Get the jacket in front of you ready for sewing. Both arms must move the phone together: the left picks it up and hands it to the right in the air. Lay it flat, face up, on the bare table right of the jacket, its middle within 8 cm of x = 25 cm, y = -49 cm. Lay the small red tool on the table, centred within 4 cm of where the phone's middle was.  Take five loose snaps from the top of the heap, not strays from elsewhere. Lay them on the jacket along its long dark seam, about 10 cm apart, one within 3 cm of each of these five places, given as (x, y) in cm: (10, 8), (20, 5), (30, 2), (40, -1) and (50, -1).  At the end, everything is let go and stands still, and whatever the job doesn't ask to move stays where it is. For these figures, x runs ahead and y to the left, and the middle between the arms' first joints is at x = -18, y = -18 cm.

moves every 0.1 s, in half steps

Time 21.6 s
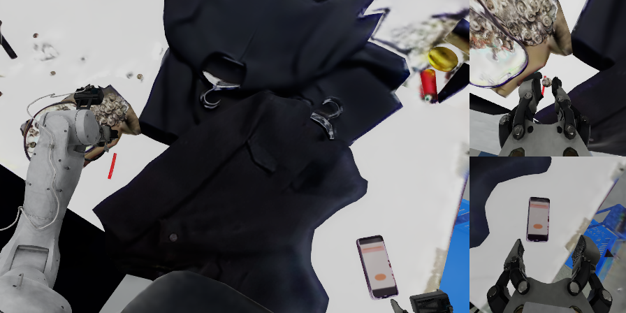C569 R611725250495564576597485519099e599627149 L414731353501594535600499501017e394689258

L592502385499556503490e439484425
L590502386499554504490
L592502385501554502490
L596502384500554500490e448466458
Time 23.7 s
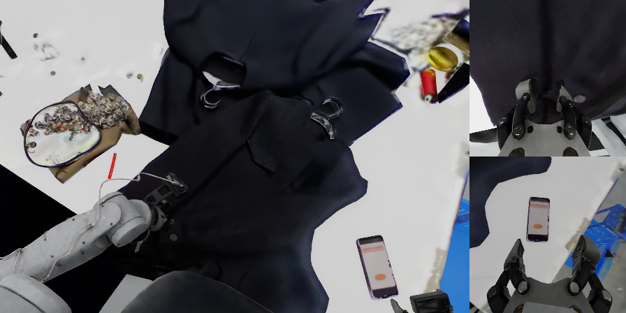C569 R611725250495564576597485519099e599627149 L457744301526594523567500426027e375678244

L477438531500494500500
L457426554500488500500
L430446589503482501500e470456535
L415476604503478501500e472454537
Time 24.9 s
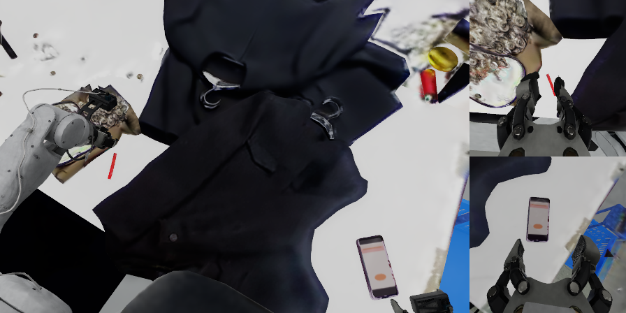C569 R611725250495564576597485519099e599627149 L409734357512595529592500461027e373667266

L409498613500476500500
L409500613500476500500
L427520592500478500500
L448542572502482499500
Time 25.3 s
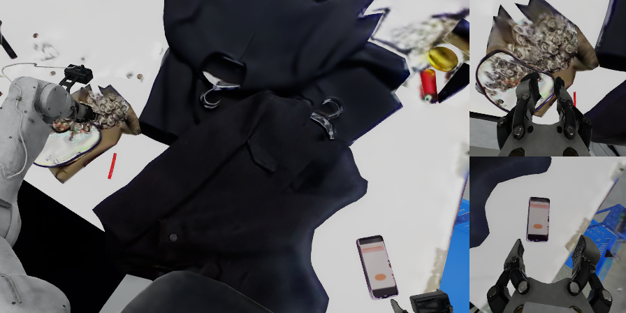C569 R611725250495564576597485519099e599627149 L392737376507595531597501475027e382667279

L475544538499492498500
L492532515
L498514507
L501506502
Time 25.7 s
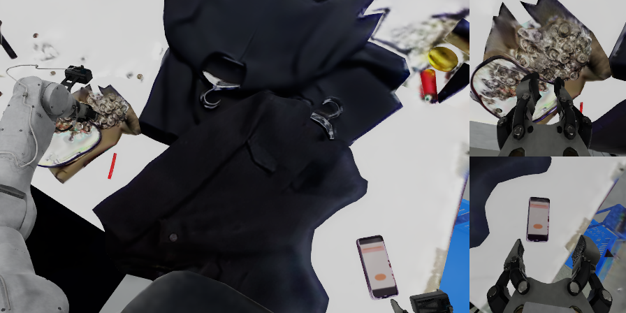C569 R611725250495564576597485519099e599627149 L390743379507595530597500477027e387668283

L501498504
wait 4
L498512501
L498526501
L501532497
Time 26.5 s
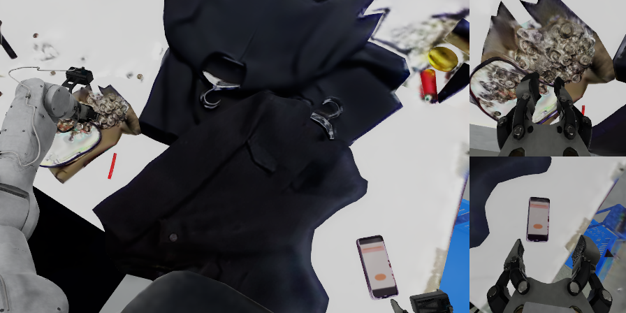C569 R611725250495564576597485519099e599627149 L390746380507595531597500477027e388668284

L504528499
L502516499500498500473
L502506499500500500473
L500504500500500500484
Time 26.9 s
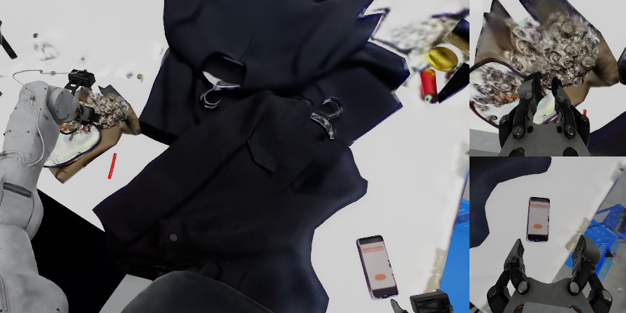C569 R611725250495564576597485519099e599627149 L390749380507595531597500478017e390669284

L499504498500500500484
L501504497500500500484
L501502497
hold
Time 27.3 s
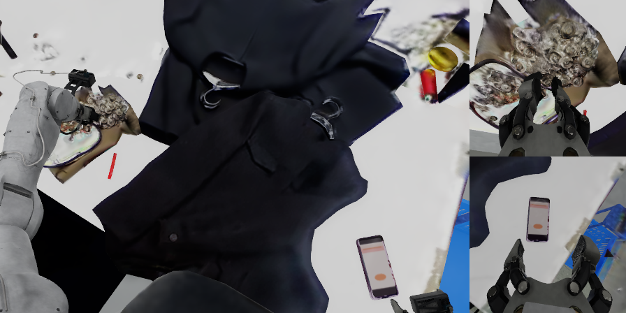C569 R611725250495564576597485519099e599627149 L390749380507595531597500478017e389669284

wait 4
L499482498
L499464498
L516426492503504501490
L534400482503506501490
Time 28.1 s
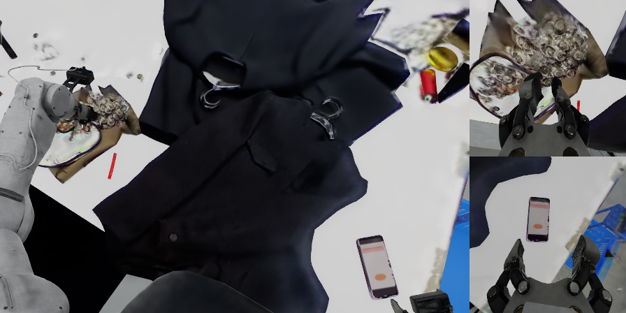C569 R611725250495564576597485519099e599627149 L393740377507595529597500477017e385668281

L569422460504514501490
L596454441504520501490
L613486422502522499490
L613492422504522499490
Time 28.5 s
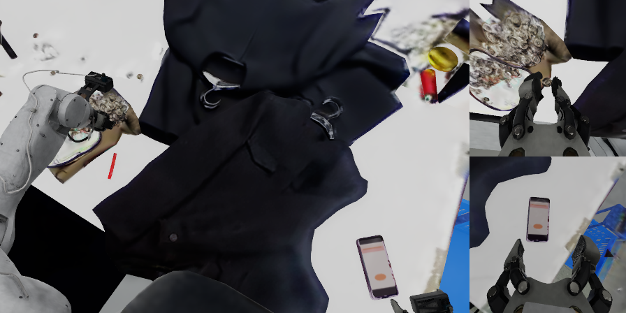C569 R611725250495564576597485519099e599627149 L412732364511595530594500466017e378668273

L615496422502522499490e481496475
L617496421502522499490e487494485
L616496423504524499490
L618496423504524499490
